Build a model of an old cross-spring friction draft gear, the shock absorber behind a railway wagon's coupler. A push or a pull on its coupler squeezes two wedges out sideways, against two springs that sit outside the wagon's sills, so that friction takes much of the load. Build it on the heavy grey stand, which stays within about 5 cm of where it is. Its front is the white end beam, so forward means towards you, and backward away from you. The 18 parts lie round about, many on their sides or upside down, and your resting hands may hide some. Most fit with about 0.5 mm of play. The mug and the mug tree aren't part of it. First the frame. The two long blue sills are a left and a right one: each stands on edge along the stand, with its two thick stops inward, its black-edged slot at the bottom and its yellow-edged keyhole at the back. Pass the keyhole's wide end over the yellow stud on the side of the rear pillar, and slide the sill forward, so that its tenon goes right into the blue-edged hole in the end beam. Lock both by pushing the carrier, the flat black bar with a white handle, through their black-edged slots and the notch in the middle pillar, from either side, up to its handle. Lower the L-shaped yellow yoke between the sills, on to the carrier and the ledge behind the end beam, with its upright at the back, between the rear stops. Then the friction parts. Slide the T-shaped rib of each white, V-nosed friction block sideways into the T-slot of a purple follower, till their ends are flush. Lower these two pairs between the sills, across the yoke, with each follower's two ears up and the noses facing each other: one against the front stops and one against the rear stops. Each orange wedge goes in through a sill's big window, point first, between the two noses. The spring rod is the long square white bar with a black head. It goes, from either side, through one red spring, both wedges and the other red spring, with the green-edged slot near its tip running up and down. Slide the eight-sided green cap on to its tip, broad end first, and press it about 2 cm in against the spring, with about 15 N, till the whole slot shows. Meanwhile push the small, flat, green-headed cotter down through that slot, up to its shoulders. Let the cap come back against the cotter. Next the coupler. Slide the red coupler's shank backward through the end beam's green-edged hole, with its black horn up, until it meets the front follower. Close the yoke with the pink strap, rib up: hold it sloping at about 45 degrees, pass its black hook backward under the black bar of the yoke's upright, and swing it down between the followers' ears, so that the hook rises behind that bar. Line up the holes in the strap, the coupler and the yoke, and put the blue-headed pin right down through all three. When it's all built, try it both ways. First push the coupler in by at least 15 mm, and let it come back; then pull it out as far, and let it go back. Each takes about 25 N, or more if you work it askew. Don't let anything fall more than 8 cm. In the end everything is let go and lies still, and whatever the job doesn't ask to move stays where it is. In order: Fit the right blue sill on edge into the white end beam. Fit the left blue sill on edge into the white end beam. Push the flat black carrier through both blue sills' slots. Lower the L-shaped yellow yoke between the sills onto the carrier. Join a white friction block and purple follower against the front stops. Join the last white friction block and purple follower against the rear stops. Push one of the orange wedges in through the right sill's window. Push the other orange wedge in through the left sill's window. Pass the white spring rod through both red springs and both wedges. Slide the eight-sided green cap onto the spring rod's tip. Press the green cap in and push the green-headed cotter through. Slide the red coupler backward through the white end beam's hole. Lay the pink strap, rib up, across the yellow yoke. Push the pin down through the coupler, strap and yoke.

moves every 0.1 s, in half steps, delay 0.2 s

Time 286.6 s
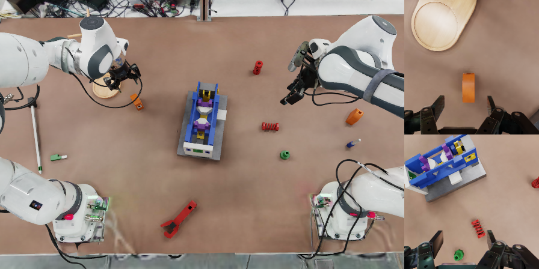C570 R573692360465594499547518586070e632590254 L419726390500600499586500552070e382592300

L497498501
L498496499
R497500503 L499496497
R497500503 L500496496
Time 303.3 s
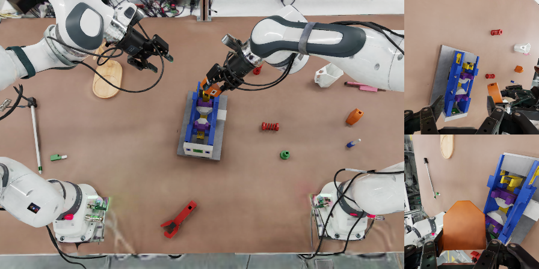C570 R505689362435572474571569515061e619591297 L463675380558581496581442508070e375587281

R571570479568446484490 L341584514520566533500
R570568477568440482490 L366572511514550526500
R570566477567438480490 L386562509509540522500
R570566479566434477490 L409550505504528518500
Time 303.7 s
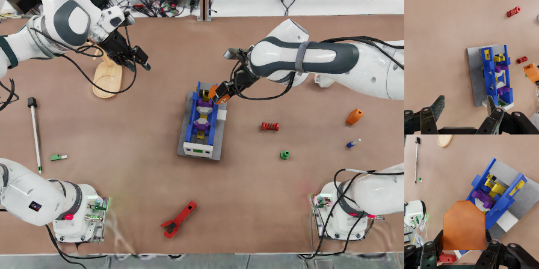C570 R515702360445581481566556550061e619590295 L442685383543590491585456470070e374587283

R569564481562432476490 L423544500501522515500
R571568479558430475490 L442534496500514513500
R573572480556428476490 L453528494498510512500
R555574484547436477490 L462524493498508512500
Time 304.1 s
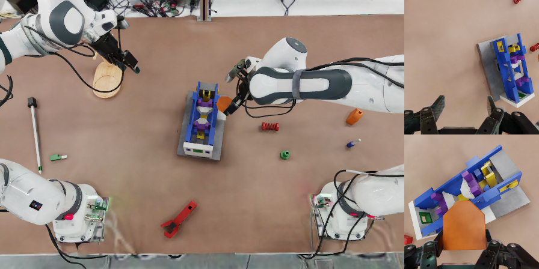C570 R525714357460591490548530583061e619589291 L432690385538592490582462458070e374587285

R536576488540444478490 L465522491498506510500
R500562496528462487490 L467520492497506509500
R469552503517476494490 L467520492497506509500
R450540507509488499490 L471518492497504508500
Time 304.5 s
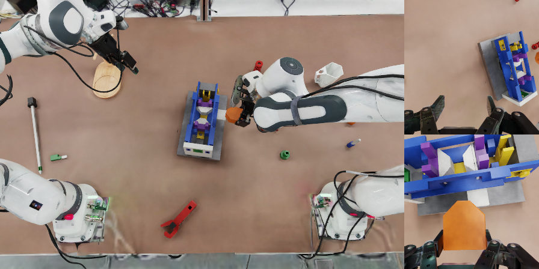C570 R535726354474596500521506598061e618590292 L431691385537592490582462456070e374587285

R445534512506496502490 L481514495498502506500
R452520514 L491508497
R462508516 L497504497
R471500515
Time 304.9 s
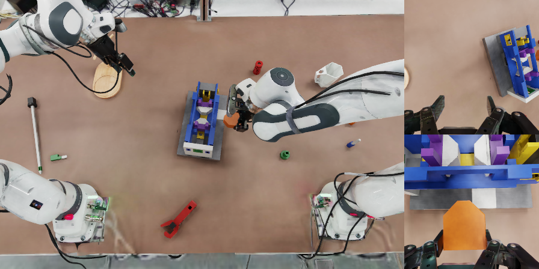C570 R533733353476597503513500599061e616592297 L427693385533593488582465455070e374588286

R476494514
R476492513
R479494511
R479496510
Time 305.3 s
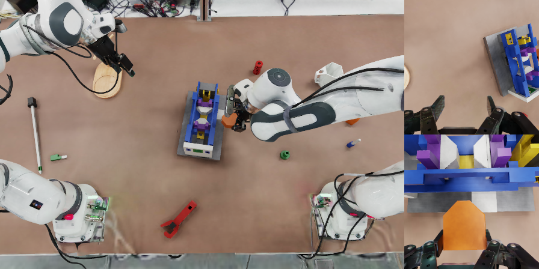C570 R531734353476597502512501599061e615593300 L427694385533594488582465455070e374588286

R487500506
R492502504
R497502503
hold
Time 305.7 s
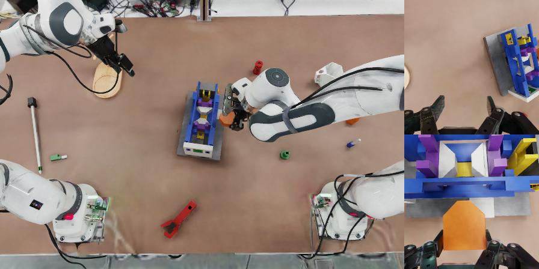C570 R528733354475597504513499599061e614593300 L427694385533594488582465455070e374588286

hold
hold
hold
hold
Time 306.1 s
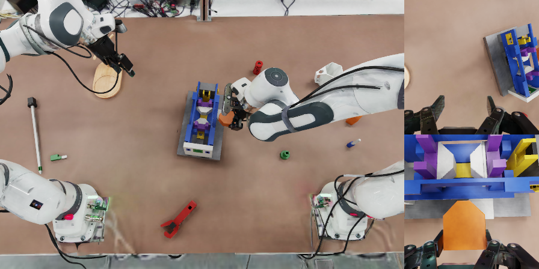C570 R528733355475597504513499599061e614593301 L427693384533594488582465455070e374588286

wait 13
R499498497499500497490
R496500499
R492500499498502495490
R490500498496502492490
R487502500495502492490
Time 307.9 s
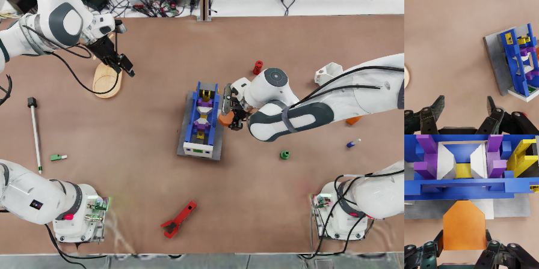C570 R528733355475597505513499599061e614593301 L427693384533594488582465455070e374588286

R487504501495502492490
R489510502494500493490
R489514502496500494490
R489520502495500496490
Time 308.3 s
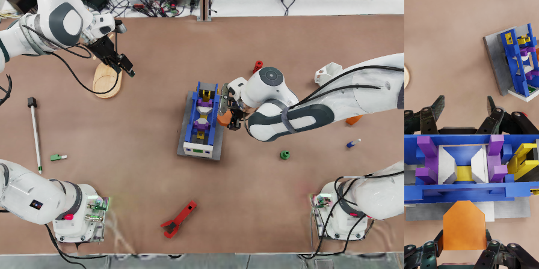C570 R526732355478597504514499599061e613593301 L427693384533594488582465455070e374588286

R489522502495500496490
R489522502494500498490
R490522503
R490520503
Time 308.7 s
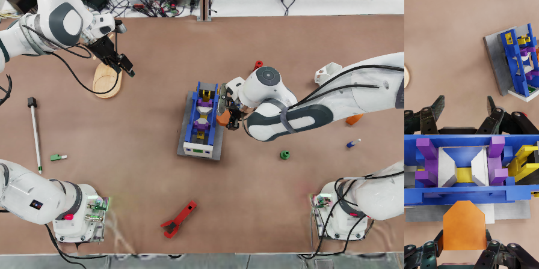C570 R525732355479598505514498599061e613594301 L427693384533594488582465455070e374588286

R492518504
R490516503
R490514503
R490514503
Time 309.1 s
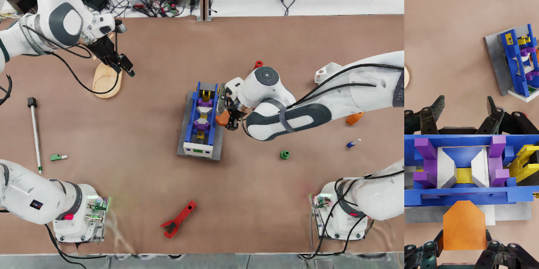C570 R525733355479598504514499599061e612594302 L427693384533594488582465455070e374588286

R490514503
R493516502
R493516502
R493516502
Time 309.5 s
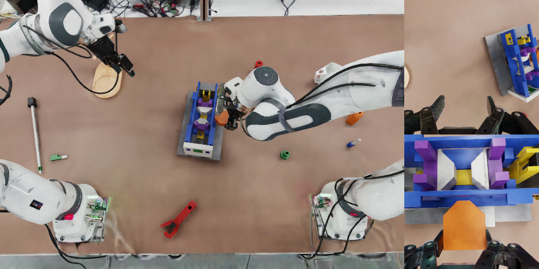C570 R524733355479598504514499599061e612594303 L427693384533594488582465455070e374588286

R490516503
R490514503
R490510503
R491506501
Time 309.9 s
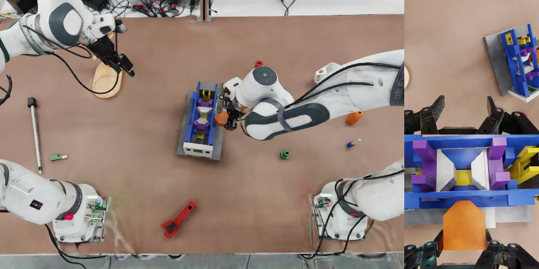C570 R523734355479598503514500599061e611595304 L427693384533594488582465455070e374588286

R493504502
R494502500499500502490
R492502499
R492502499
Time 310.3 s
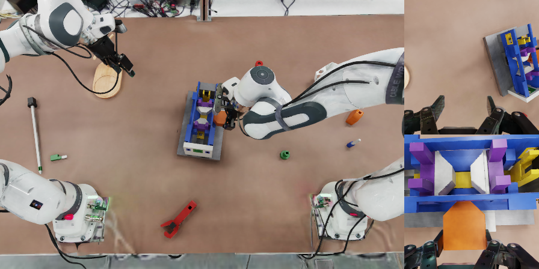C570 R522735355479598503514500599061e610596305 L427693384533594488582465455070e374588286

R489502500499502504490
R487502501498500506490
R484502503495498509490
R484502503496496505490
R484500503495496502490
R483498500498498499490
R484498498499500497490
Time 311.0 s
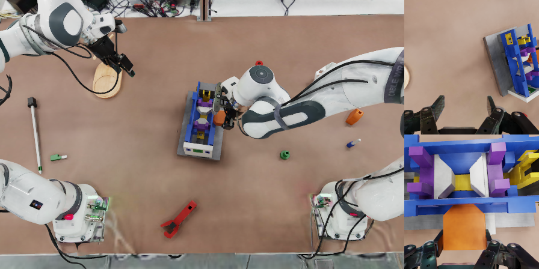C570 R521735356478598502514501599061e610596306 L427693384533594488582465455070e374588286

R482500498503502499490
R480500497506506502490
R484502498506504507490
R485504501505500508490
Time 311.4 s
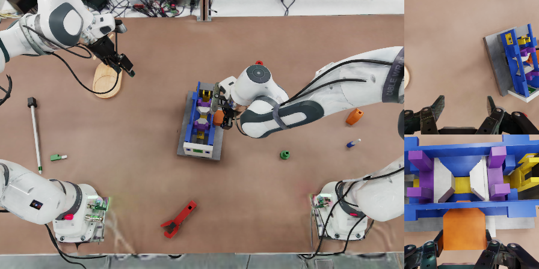C570 R520735356479598503515500599061e609597306 L427693384533594488582465455070e374588286

R487504506504496508490
R491502507502492505490
R489502507499492504490
R486500508496492500490
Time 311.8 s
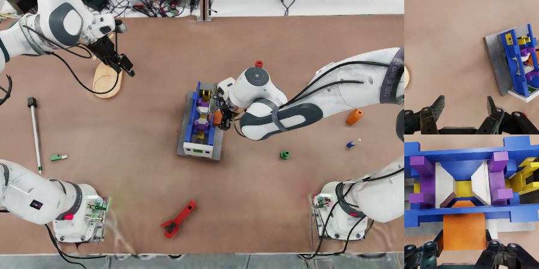C570 R518735355479598504516499599061e608597306 L427693384533594488582465455070e374588286

R483500506494496500490
R482500504494500500490
R482502502
R483502500498500506490
R484502498
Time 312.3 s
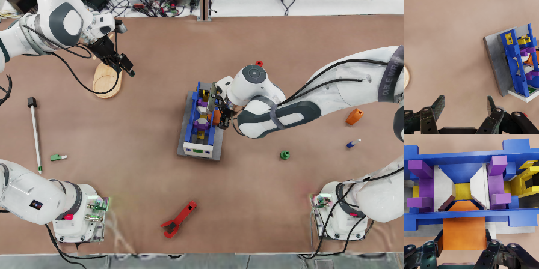C570 R516735356479598503515501599061e608598307 L427693384533594488582465455070e374588286

R482502498500498504490
R479502499
R477502500
R474500501
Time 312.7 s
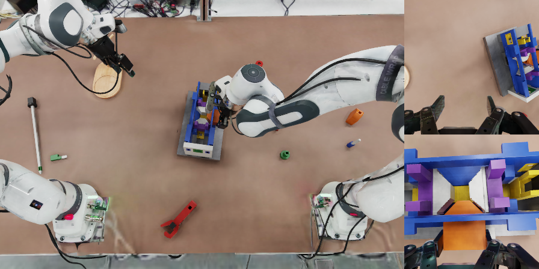C570 R516735357479598503515501599061e607598308 L427693384533594488582465455070e374588286

R471498502502498505490
R474498501
R473496503502500507490
R471494504502500507490
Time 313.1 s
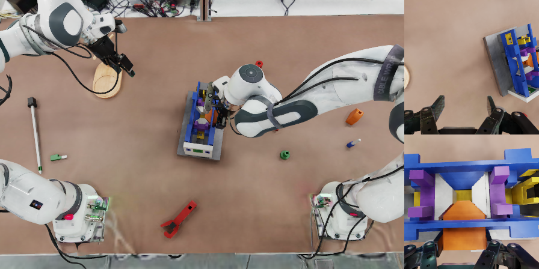C570 R513735356478598502514501599061e607599308 L427693384533594488582465455070e374588286

R473494505502500507490
R466492505502500507490
R460490504503500510490
R459490506503500510490
R460490504503500510490
R460490504503500510490
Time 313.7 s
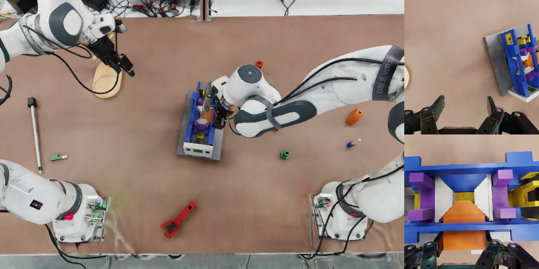C570 R513735356478598503514501599061e606599308 L427693384533594488582465455070e374588286

R461490503503500510490
R461490503503500510490
R461490501501500509490
R461490501501500509490
R461490501501500509490
R461490501501500509490
R485496501500500504490
R507500498499500497490
R507500498499500497514
R505500498500500500509
R504496500500500500509
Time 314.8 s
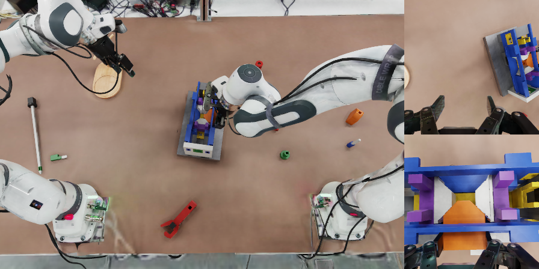C570 R513735357478598503514500599061e606599309 L427693384533594488582465455070e374588286

R504494500
R506488500
R507484498
R510480497
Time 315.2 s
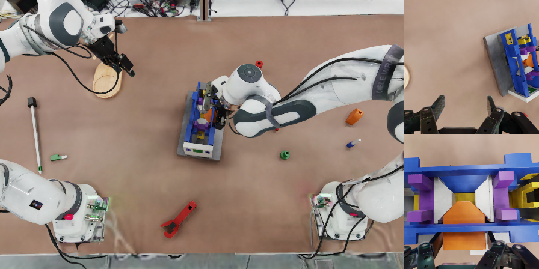C570 R512734357478598503514500599069e606599309 L427693384533594488582465455070e374588286

R512476496
R517462494
R520448492
R529428491
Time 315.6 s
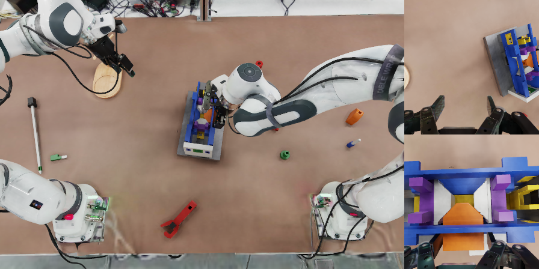C570 R512733357478597503514500599069e607598308 L427693384533594488582465455070e374588286

R536412488496502500500
R578412490492512499500
R618418492489520500500
R661446495487532500500
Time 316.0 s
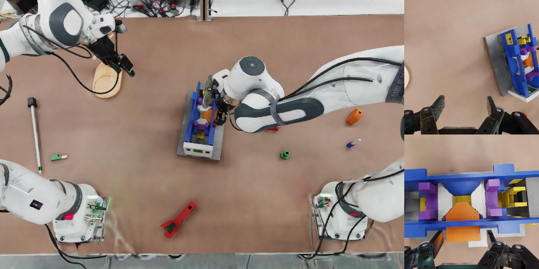C570 R514725358478598503517500599069e610595303 L427693384533594488582465455070e374588286

R691470496485540499500
R706488495484548496500
R708498496482554498500
R704500496480560497500
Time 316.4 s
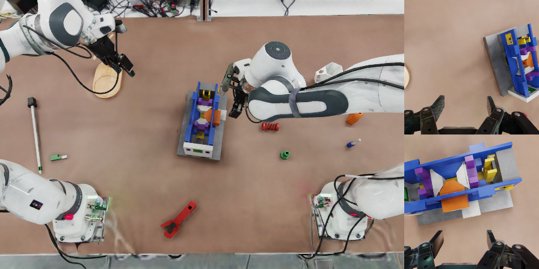C570 R532716360479598500534507594069e619590292 L427693384533594488582465455070e374588286

R699500497479564499500
R695498497478570496500
R689498495478574496500
R686496494476578495500
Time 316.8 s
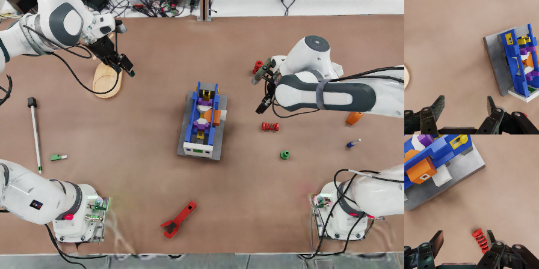C570 R561717363482598496561515578069e626587281 L427693384533594488582465455070e374588286

R682496492476580495500
R683498495477580494500
R683498495477580492500
R684500497478578490500
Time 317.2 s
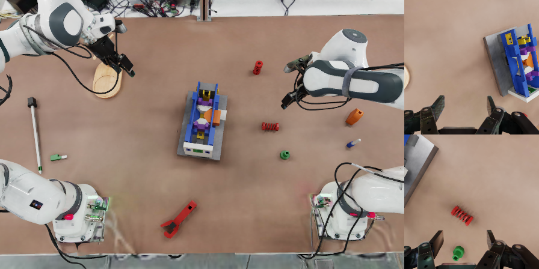C570 R589717365482598491586520547069e630586276 L427693384533594488582465455070e374588286

R682500497479578488500
R680500496479576488500
R677500499479572488500
R675500505479568488500
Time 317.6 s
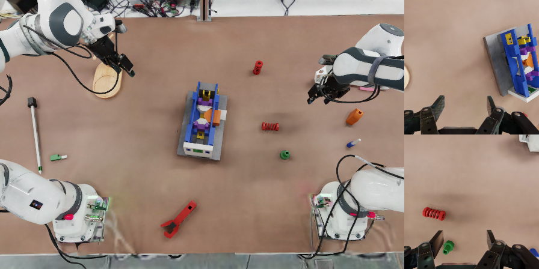C570 R617717367483598487598518506069e633586275 L427693384533594488582465455070e374588286

R673502510479566488500
R672508514480560491500
R671514516480556491500
R656520515481546493500
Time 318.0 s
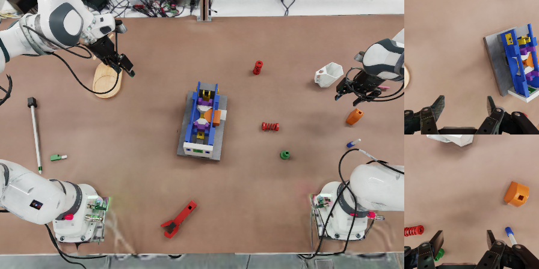C570 R644716367486598485595509470069e635586278 L427693384533594488582465455070e374588286

R640526513483538494500
R599538509486526497500
R565548503490518498500
R529552496493510502500
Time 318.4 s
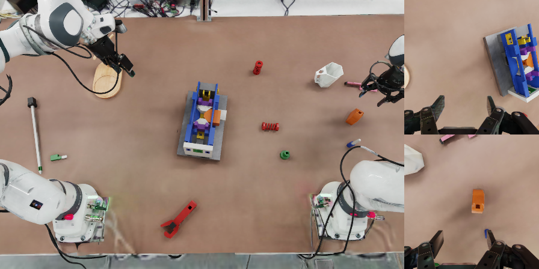C570 R668718369486597482585502447069e640587287 L427693384533594488582465455070e374588286

R508552495496504500500
R501538496
R499524497
R498514499
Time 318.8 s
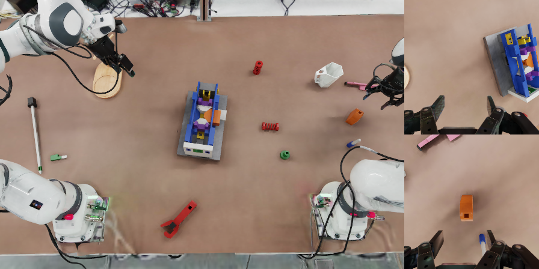C570 R674724368485596478582499442069e643589294 L427693384533594488582465455070e374588286

R498508499
R498506499
R498506499
R498506499
R497506497
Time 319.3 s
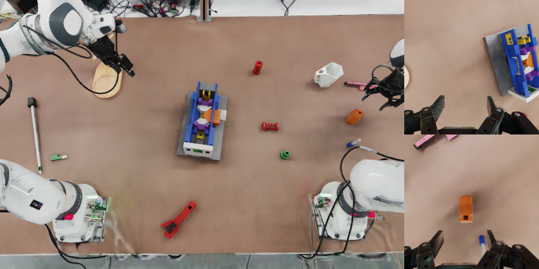C570 R674725369485596478581499442069e643589296 L427693384533594488582465455070e374588286

R497506497
R497504497
hold
hold
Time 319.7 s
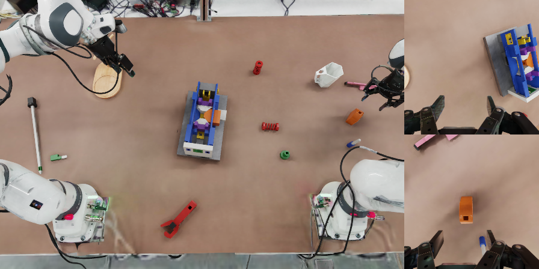C570 R674726368486597478582499442069e643589296 L427693384533594488582465455070e374588286

hold
hold
hold
hold
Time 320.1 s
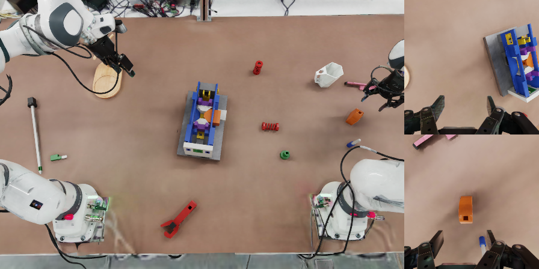C570 R674726368486597478581499442069e643589296 L427693384533594488582465455070e374588286

R491528495501502503500
R483558489
R480576484
R476584483
R480574486
R484562492
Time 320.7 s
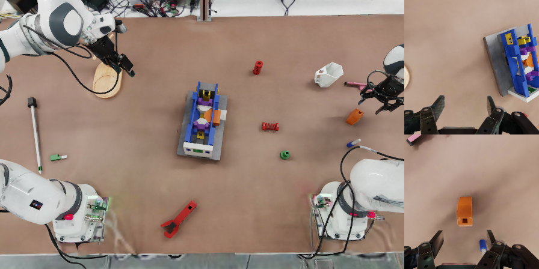C570 R673733366486597479581499442069e644590298 L427693384533594488582465455070e374588286

R486546497
R487538500
R487530500
R487528500
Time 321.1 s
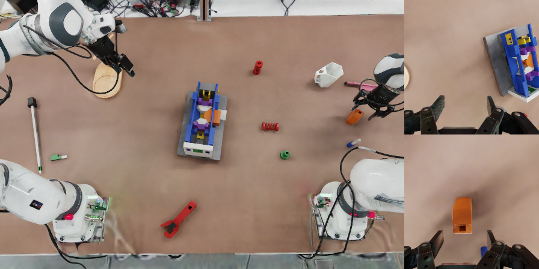C570 R671742364486597478581498441069e646592303 L427693384533594488582465455070e374588286

R488526498
R488524498
R488522498
R487520500
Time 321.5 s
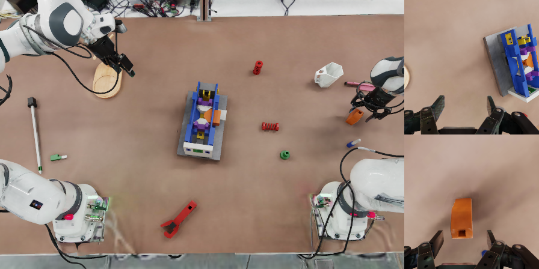C570 R671745364486597478581498441069e647593306 L427693384533594488582465455070e374588286

R489516500500498504495
R491512501501498503495
R491508501503498503489
R492508504503500503494
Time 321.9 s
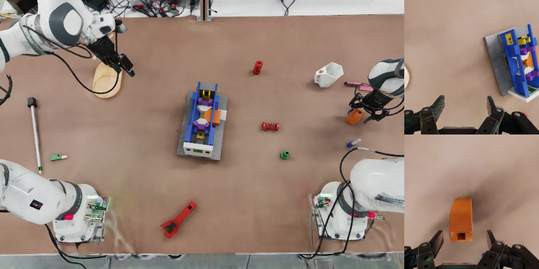C570 R670747363486597478581498441067e647593307 L427693384533594488582465455070e374588286

R491506501500500504489
R491504501500498504495
R493502502501498503490
R495502502501498503495
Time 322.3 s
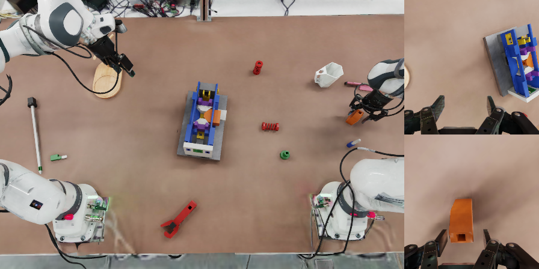C570 R670748363485597479580499441056e647593307 L427693384533594488582465455070e374588286

R497500501499500502460
R499500502500500500460
R500500500500500500460
R500500500500500500467
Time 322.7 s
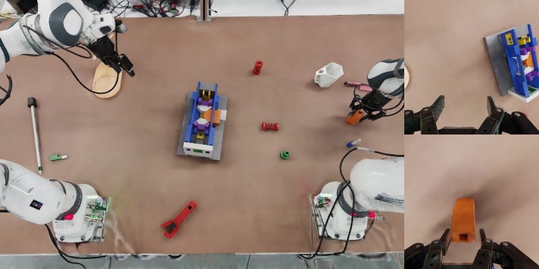C570 R669748364485597479581500441033e647593307 L427693384533594488582465455070e374588286

R500500500500500500467
R500500500500500500467
hold
hold
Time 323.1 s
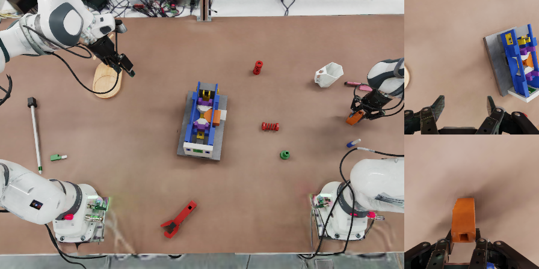C570 R669748364485597479581500441033e647593307 L427693384533594488582465455070e374588286

hold
hold
hold
hold
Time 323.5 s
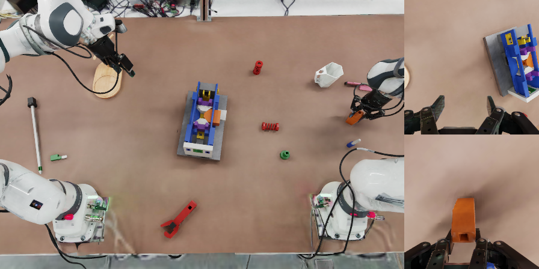C570 R669748364485597479581500441033e647593307 L427693384533594488582465455070e374588286

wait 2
R502482501 L513494494503504497500
R502466501 L528488489507506494500
R497436497 L549478482510510489515
R494406493499498502490 L565468473516514485515
R460382470497494508490 L587456460528524476515
R428370446495488513490 L603446446540530468500
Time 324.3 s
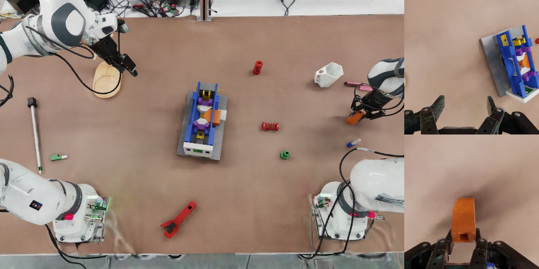C570 R669747364484596479581501441033e646593306 L431692384536593489580464452076e374587285

R392380418493482519490 L611442434552536464500
R364398395494478523490 L612440426559540460500
R346416392494476528490 L610440421565540462500
R336428395495474530490 L607442422569538463500
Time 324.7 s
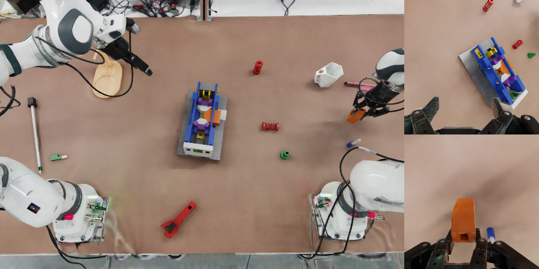C570 R659732358478594474584505446033e642588293 L449685381550587499565462434085e372587280

R332430413496472535490 L607442422569534468500
R331430427495470537490 L609442423570530472500
R330430446496470539490 L596456435558524481500
R330430457497468542490 L585470448548518486500
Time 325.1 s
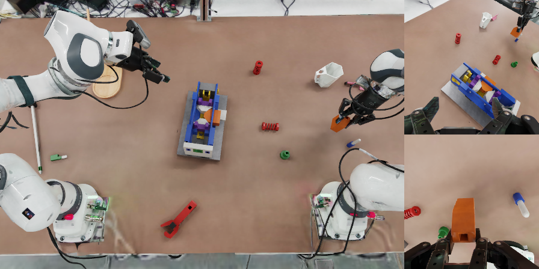C570 R634723345465588468588519457033e636586278 L469676373568572515544477413085e367587272

R330432470497468544490 L558492470531512492500
R330432476498468546490 L539510491520506497500
R329430484499470549490 L529522508513502500500
R330430493498470551490 L527524519508500503500
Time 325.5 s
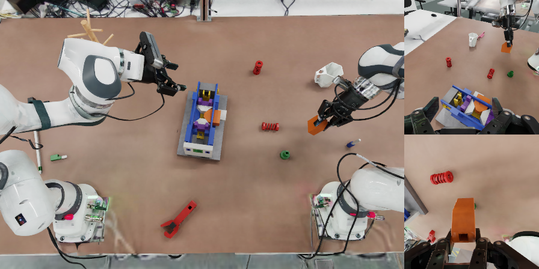C570 R607715339450577460587540470033e635586273 L483671365576561523533493406085e366587272

R329432501498472551490 L521516518506500502500
R328438509498472551490 L513508516
R328442516500474551490 L506502513
R328444522500474553490 L499498508
